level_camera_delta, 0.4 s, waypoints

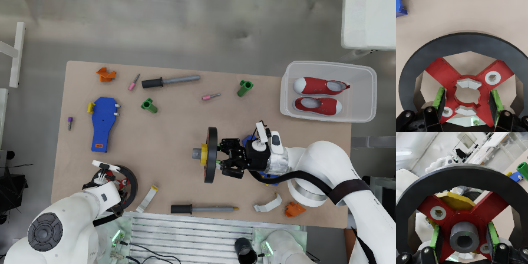R 36 609 -39, -100 0 8, 6 70 71, 58. L -309 745 -170, 1 100 1, 95 0 -31, 58. Camera 819, 0 100 5, 100 0 0

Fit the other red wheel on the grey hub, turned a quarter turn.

R500500500500500500460 L498492500499501500460
